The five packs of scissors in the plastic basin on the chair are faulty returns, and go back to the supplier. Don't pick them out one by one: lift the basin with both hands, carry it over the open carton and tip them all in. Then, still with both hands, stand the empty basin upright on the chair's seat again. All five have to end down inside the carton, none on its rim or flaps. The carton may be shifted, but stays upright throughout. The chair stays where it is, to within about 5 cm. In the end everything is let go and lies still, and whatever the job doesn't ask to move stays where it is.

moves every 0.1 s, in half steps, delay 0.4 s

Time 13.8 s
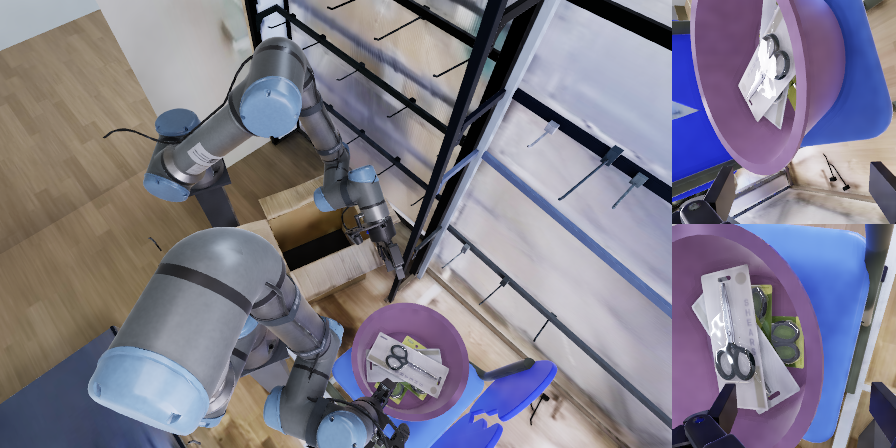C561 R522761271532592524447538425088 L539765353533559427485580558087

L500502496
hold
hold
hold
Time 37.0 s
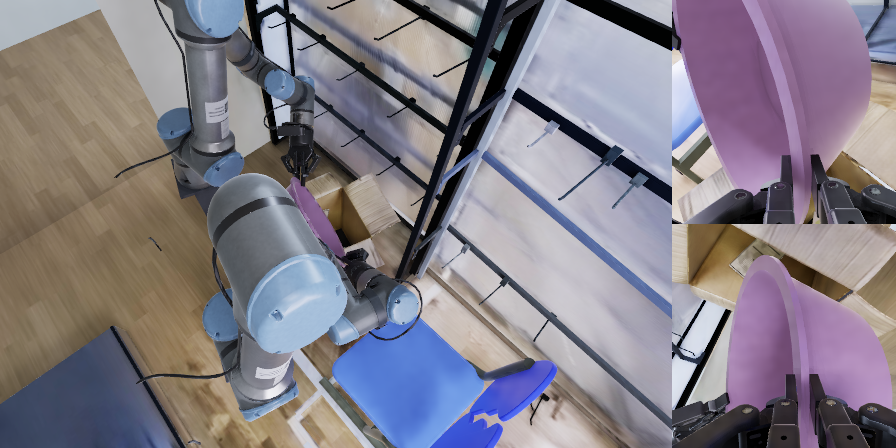C561 R494750362457564564438530428010 L467754427498554416406527520013

R508500469506502484490 L514496470506502484490
R507498470506502484490 L512498471506502484490
R508498469506502484490 L515498471506502484490
R508498469506502484490 L514498470506502484490
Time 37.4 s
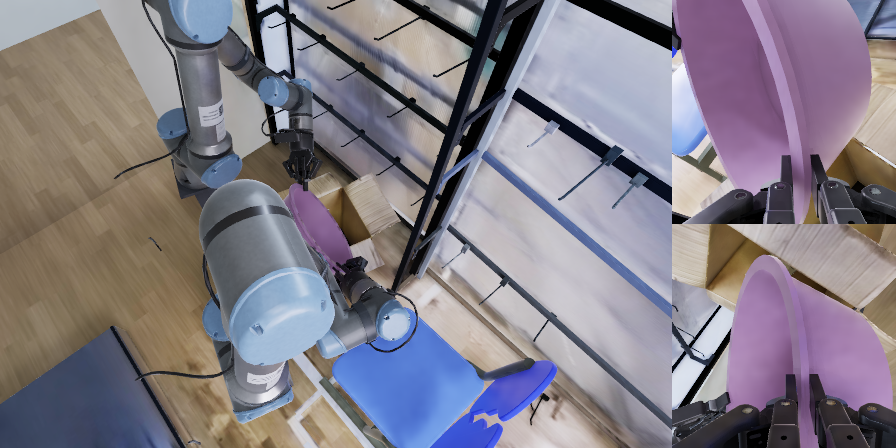C561 R496750356466565567440540431010 L469754422503558419410537523013

R510500470506502484490 L515498471505502485490
R508500471505502485490 L513498473505502485490
R508500469505502485490 L515498471506502487490
R508500469505502485490 L516496469508502486490
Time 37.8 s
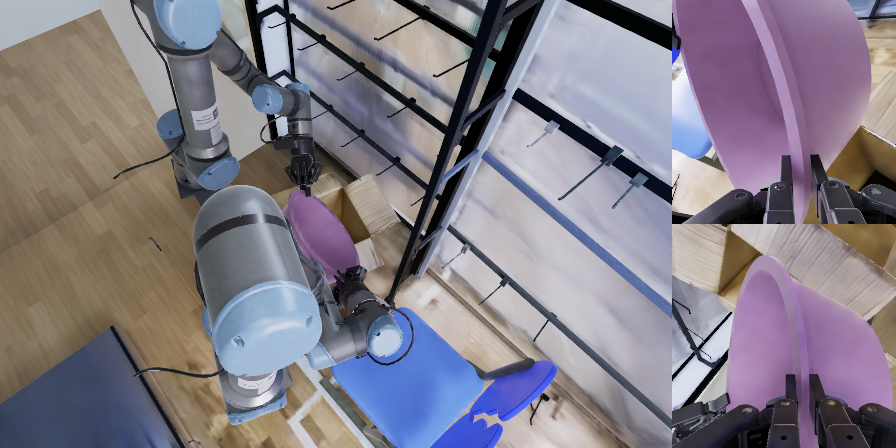C561 R497750351473566570444549433010 L472754417508561421414544525013

R508500469506502487490 L515496471506502487490
R508500471506502487490 L515498471505502485490
R510502470506502487490 L515498471503502486490
R508502471506504487490 L513500473504502488490
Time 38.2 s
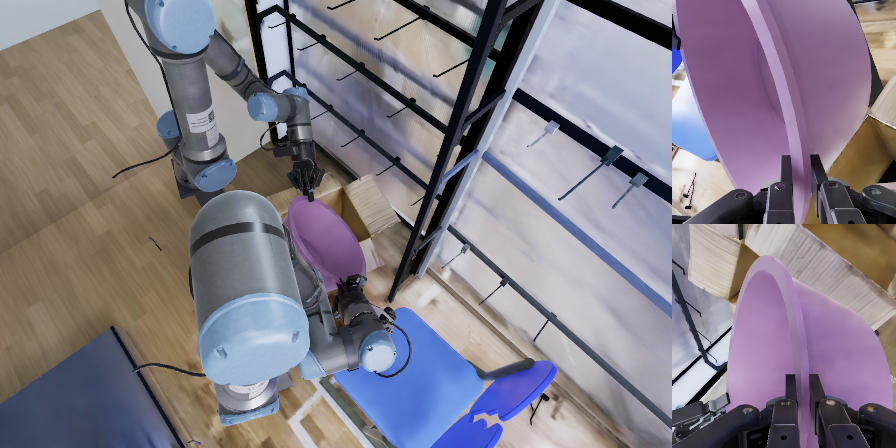C561 R498750345480565573448556436010 L474753412512563423419551528013

R508502471506502487490 L515498471504502488490
R510502470504502488490 L515500471504502488490
R510502470504502488490 L516500473504504488490
R511502472504504488490 L516500473504504488490
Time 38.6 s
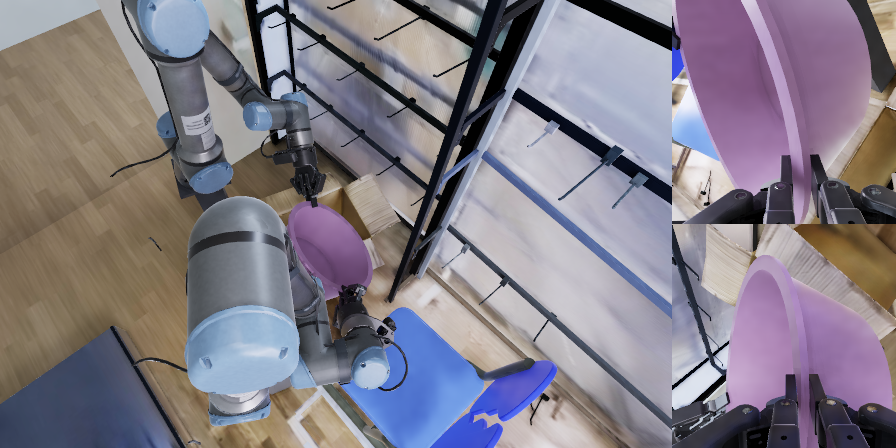C561 R500750339487564576453563439010 L478753407517564425424557532013

R510502470505504485490 L516500473506504487490
R511502472503502486490 L516500473504502488490
R509502473504502488490 L514502474502502489490
R510504475504502488490 L516502476502502489490
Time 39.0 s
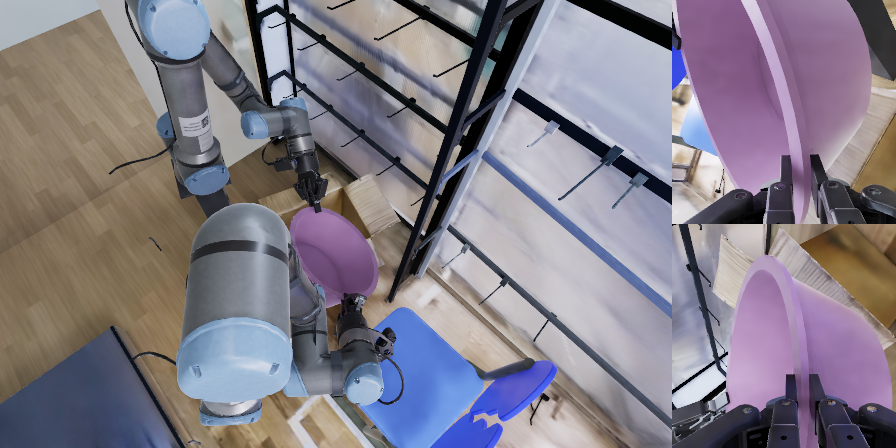C561 R502750335492562578456568441010 L480753403521565427429561534013

R510504475504504488490 L517502475504504488490
R512504474503504486490 L518500477504504488490
R510502475503504486490 L520500475503504486490
R510504475505504485490 L520500475503504486490
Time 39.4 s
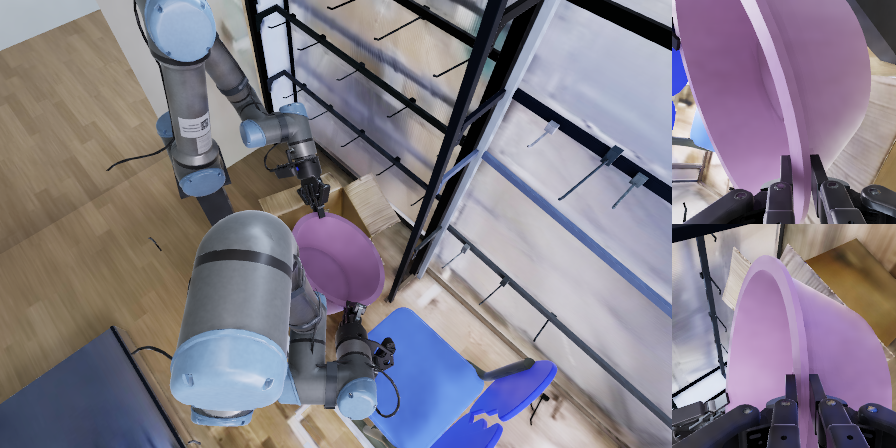C561 R503750330499561580461573444010 L483753398524565428434566537013

R512504474505504485490 L523502476505504485490
R512506474505504485490 L522502474505504485490
R511504476503504486490 L521502477503504486490
R509504477503504486490 L520502480503504486490
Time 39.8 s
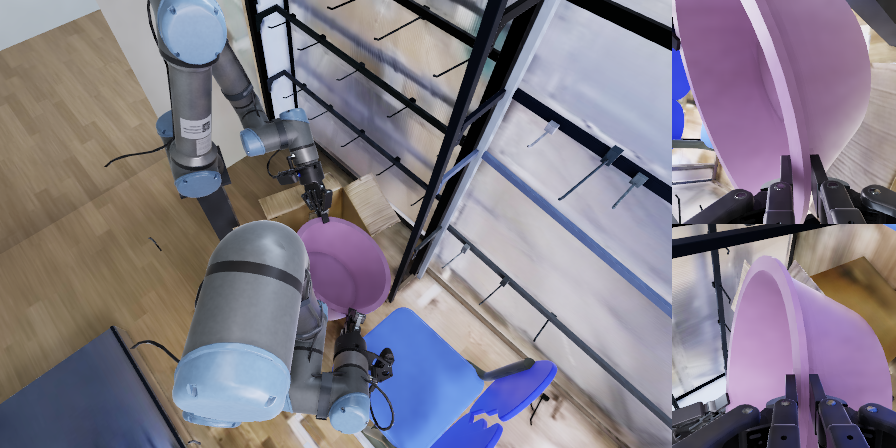C561 R505751325506558581465577447010 L487753394528565429441570541013

R509504477505506485490 L522502479503506486490
R510506475505506485490 L524502478504506483490
R510506475505506485490 L525502477502506485490
R511506476502506485490 L525502477502506485490
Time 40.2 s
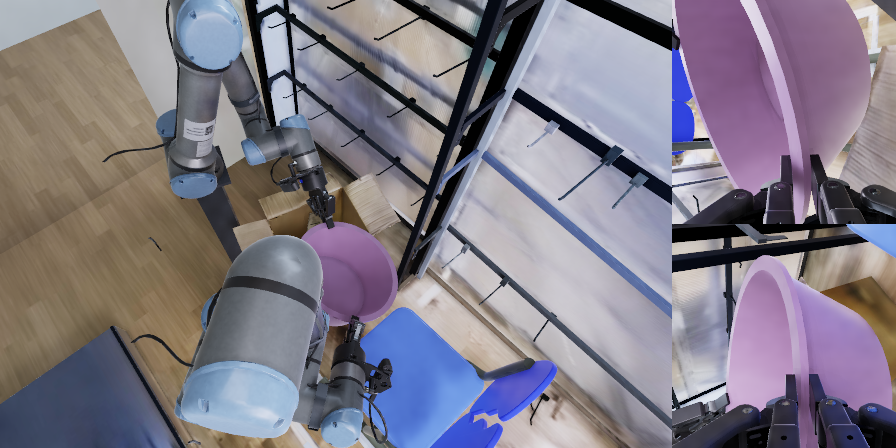C561 R507752321513555582471581450010 L491754390532564431448573544013

R511506476504506483490 L527502478503506486490
R509506477502506485490 L524502478503506486490
R509506477503504486490 L524502478503506486490
R509506477503506486490 L525504479503506486490
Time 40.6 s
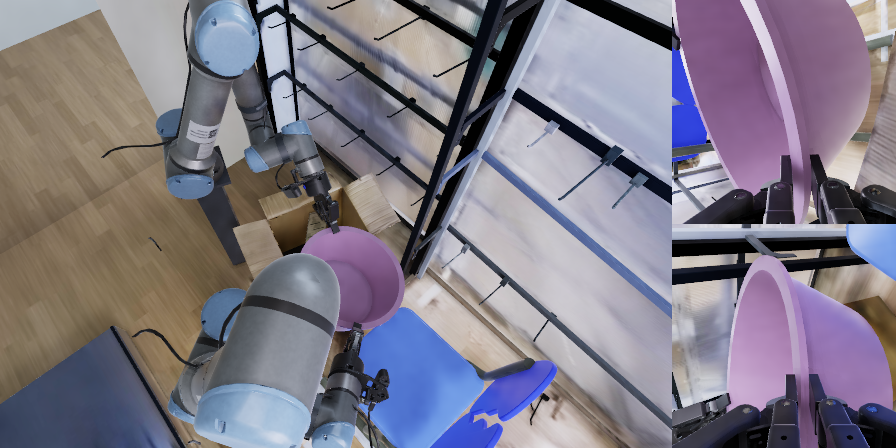C561 R509753316521551583477585453010 L495755386536563431457577548013

R511506476503506486490 L527502478503506486490
R510504479504506488490 L525502479501506487490
R510504479502506489490 L525502479501506487490
R510506479502506489490 L525504479502506489490
